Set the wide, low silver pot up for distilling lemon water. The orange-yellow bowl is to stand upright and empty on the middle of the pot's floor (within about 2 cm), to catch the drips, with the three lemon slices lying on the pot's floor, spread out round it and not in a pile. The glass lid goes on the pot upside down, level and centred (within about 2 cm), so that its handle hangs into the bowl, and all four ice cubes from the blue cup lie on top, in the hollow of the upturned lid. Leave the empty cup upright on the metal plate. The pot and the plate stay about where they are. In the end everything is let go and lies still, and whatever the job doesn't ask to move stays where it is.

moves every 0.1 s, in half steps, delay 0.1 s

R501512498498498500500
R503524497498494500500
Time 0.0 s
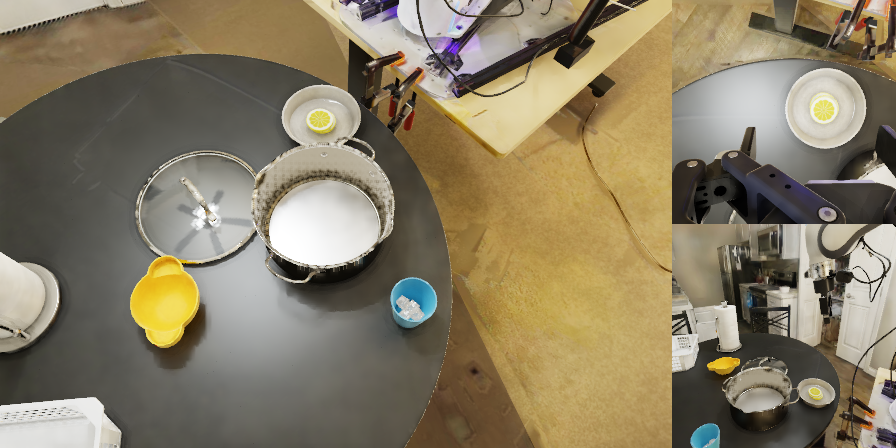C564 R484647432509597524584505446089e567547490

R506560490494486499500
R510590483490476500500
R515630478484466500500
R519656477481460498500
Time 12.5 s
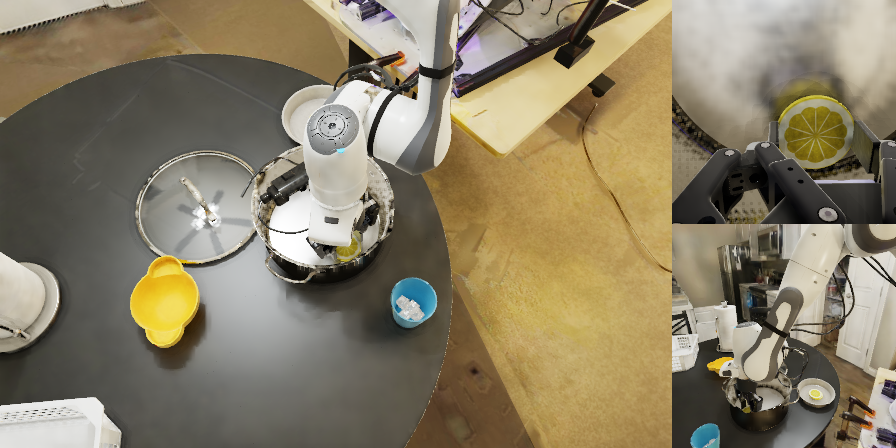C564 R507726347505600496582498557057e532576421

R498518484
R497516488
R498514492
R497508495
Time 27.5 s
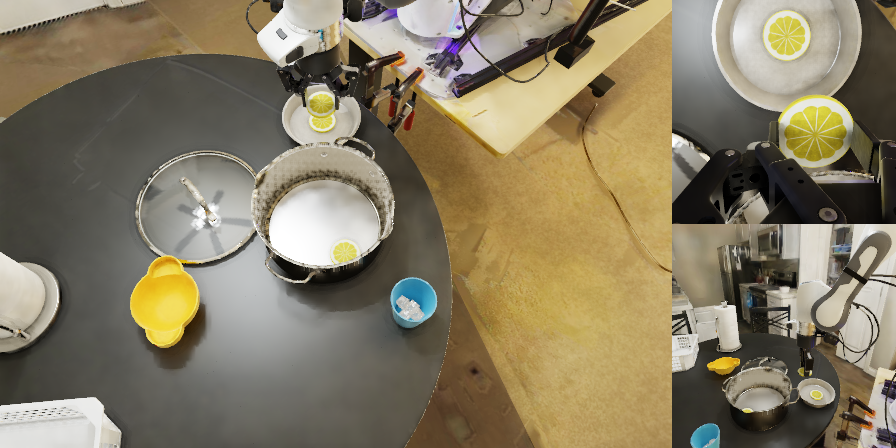C564 R497691401502600502598498481057e545547467

R517500331508538500490
R514530342510534498490
R510548354510530498490
R509584393508524498490
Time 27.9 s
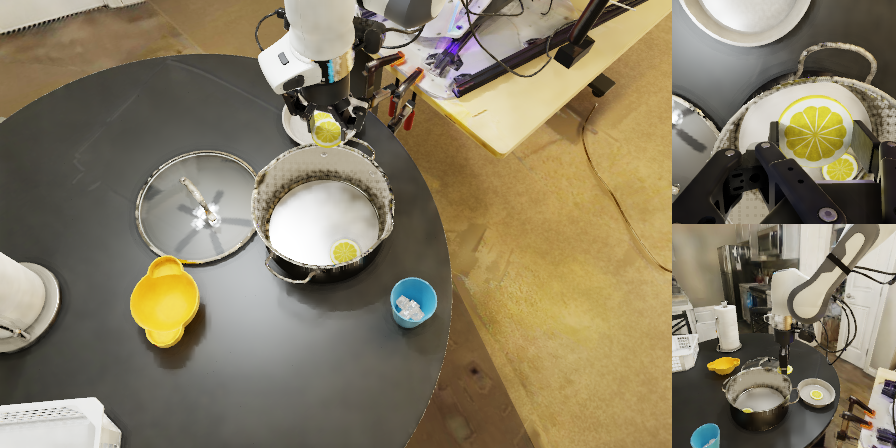C564 R500688379502600504594500466057e544550458

R511612427506520499490
R515642470503514497490
R516662496502508500490
R514656509
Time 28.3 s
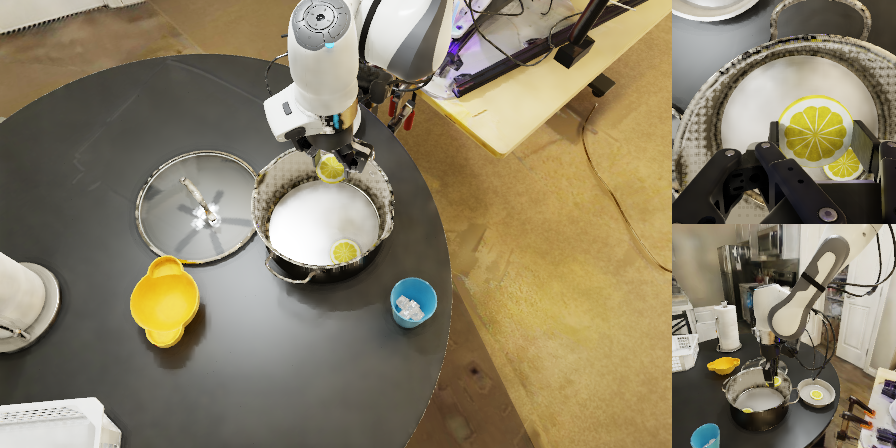C564 R501703373503600507591500459057e540557443

R515642513
R513616509
R512596505
R506570501494502499490
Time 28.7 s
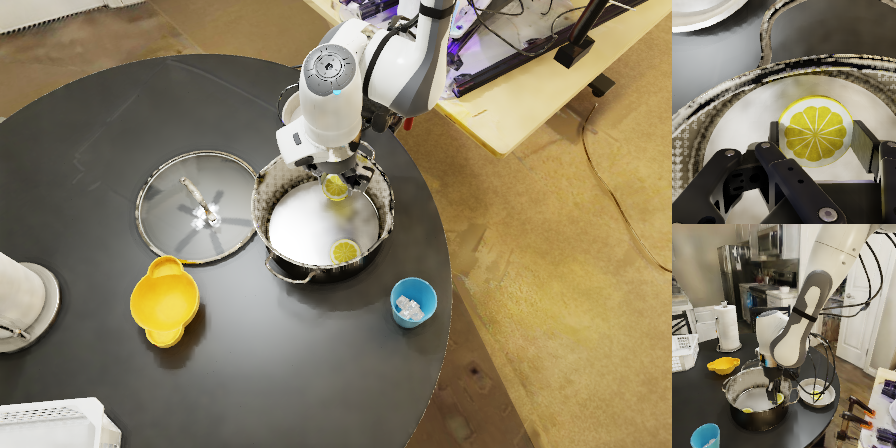C564 R503721376503600509591501458057e537564432

R503554497494502499490
R502536493494502499490
R502524491
R502516489
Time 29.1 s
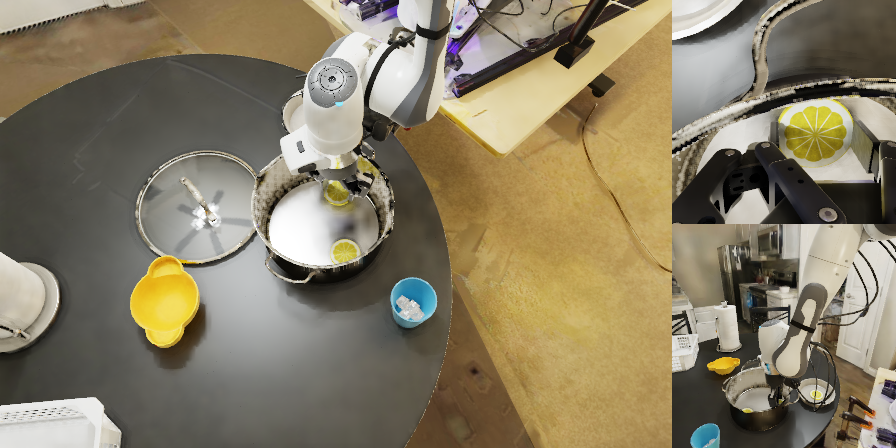C564 R504726377503600509590501457057e535567428

R502514489
R502514491
R502514493
R501512498
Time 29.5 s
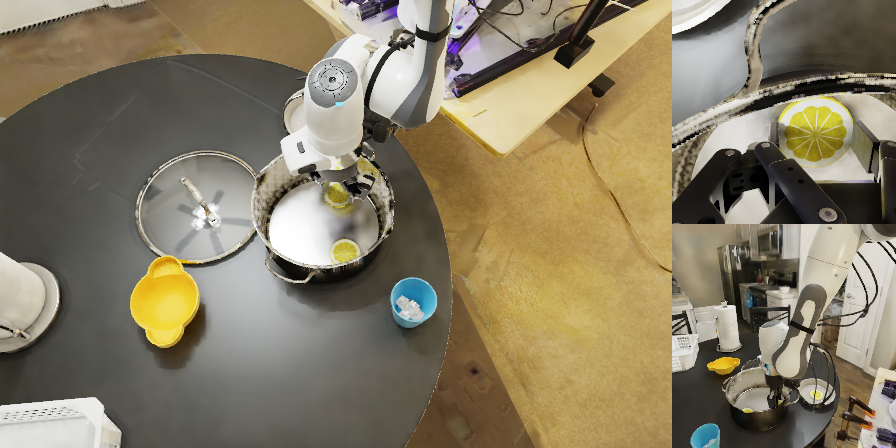C564 R504727376503600507590501457057e535568428

R500506498
hold
hold
hold
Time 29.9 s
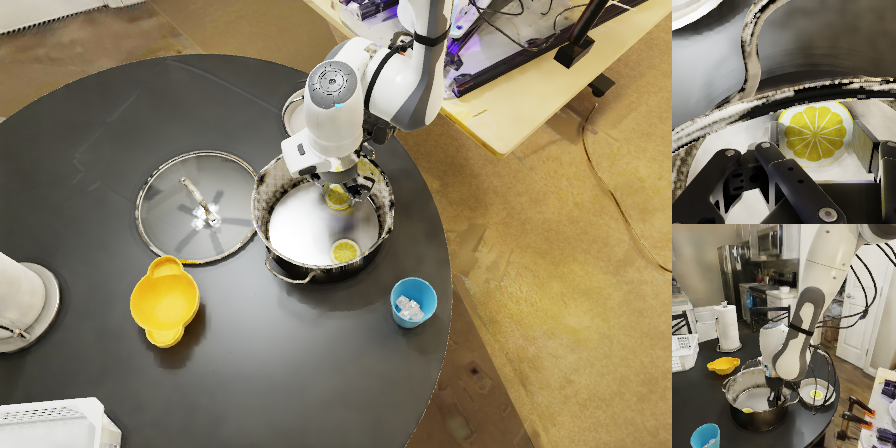C564 R504728376503600506590500457057e534569427

R500498500500498500515
R500500502500500500514
R501500504502500500514
R501500504502500500508
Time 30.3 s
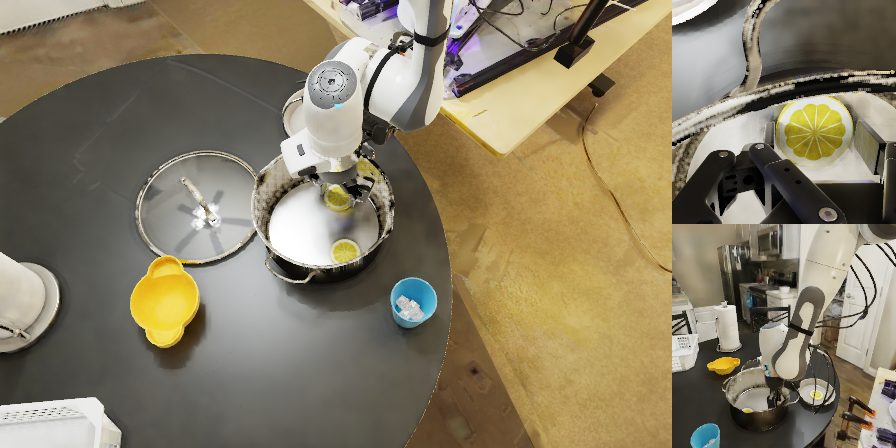C564 R504728375503600506591500458071e534569427

hold
hold
hold
hold
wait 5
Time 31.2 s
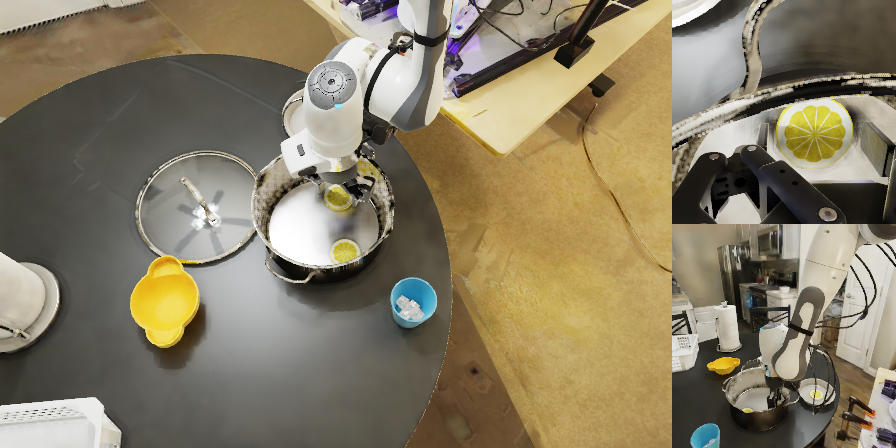C564 R504728376503600507591500458071e534569427

hold
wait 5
R499486494
R498474492
R494438483
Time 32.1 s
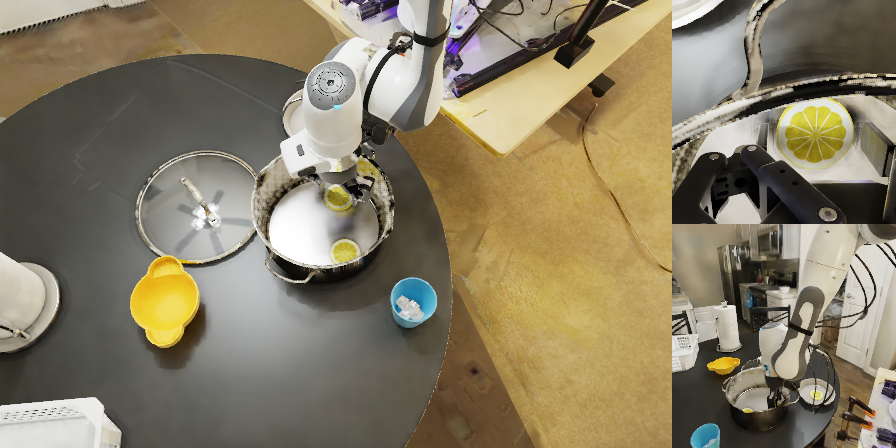C564 R503728375503600507590500457071e534568428

R490404476
R486362468
R485336464
R486334483
